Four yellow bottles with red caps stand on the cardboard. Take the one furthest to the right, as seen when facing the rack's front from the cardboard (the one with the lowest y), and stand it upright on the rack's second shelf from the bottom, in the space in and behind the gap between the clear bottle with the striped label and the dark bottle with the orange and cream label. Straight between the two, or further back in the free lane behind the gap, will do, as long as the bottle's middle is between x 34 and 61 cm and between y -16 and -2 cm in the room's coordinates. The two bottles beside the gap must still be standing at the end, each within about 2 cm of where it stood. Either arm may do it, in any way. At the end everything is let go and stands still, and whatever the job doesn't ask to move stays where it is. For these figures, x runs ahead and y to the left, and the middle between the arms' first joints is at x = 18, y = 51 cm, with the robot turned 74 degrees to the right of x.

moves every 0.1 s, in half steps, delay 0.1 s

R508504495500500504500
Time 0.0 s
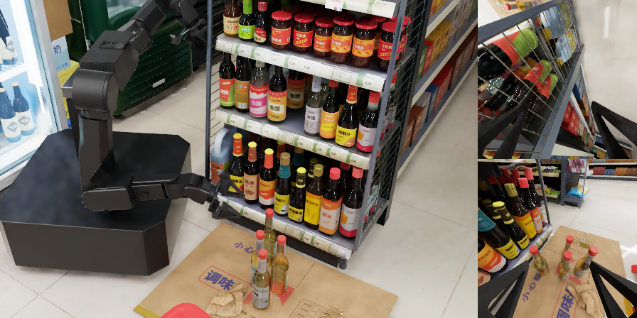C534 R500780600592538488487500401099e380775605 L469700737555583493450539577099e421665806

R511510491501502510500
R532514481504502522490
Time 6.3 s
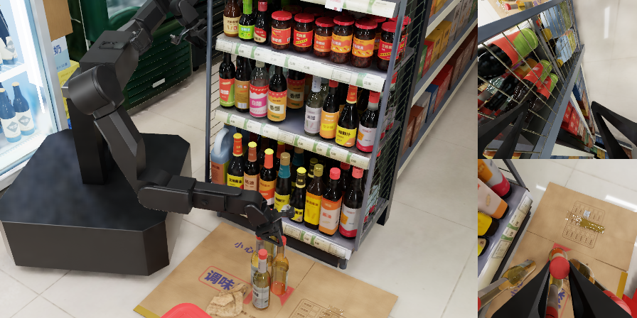C534 R532805584554584490482499402027e428763593 L469700737555583493450539577099e421665806

R507462487
R513444472500502496490
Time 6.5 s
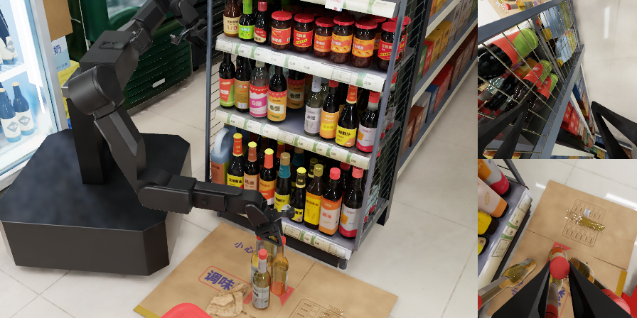C534 R532805584552585490482499402027e428763593 L469700737555583493450539577099e421665806

R526440441499506492490
R537442414497510488490
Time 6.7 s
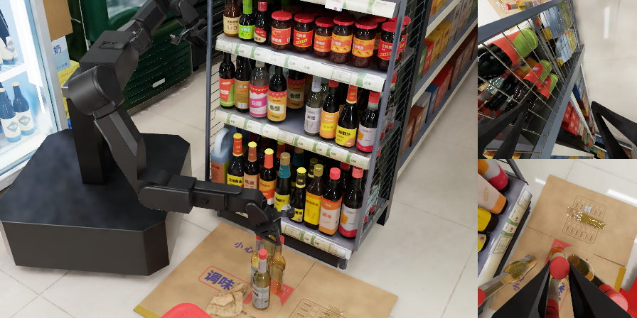C534 R531804585549587491483500402027e429762593 L469700737555583493450539577099e421665806

R535446392497514488490
R514460384497516492490
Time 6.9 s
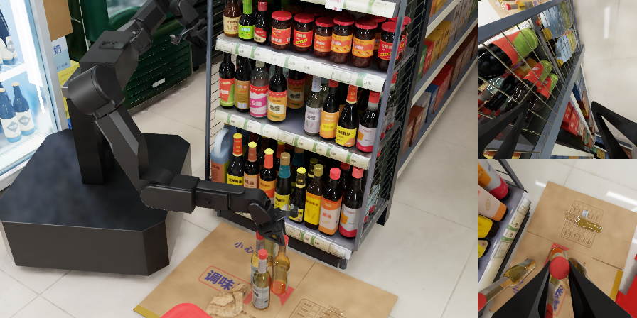C534 R534801579551585490481500402027e431760591 L469700737555583493450539577099e421665806

R495474392498516496490
R490482405500514496490
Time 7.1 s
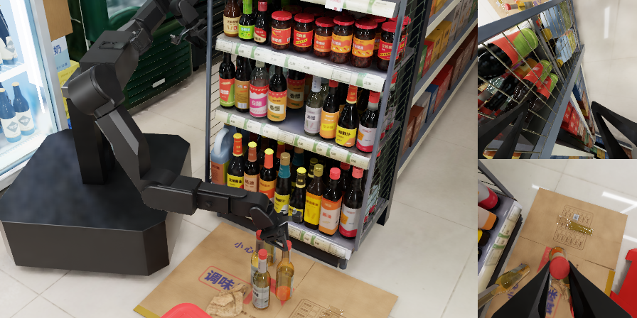C534 R535800571551585487476499403027e432758587 L469700737555583493450539577099e421665806

R477476412499514494490
R465468413497514492490
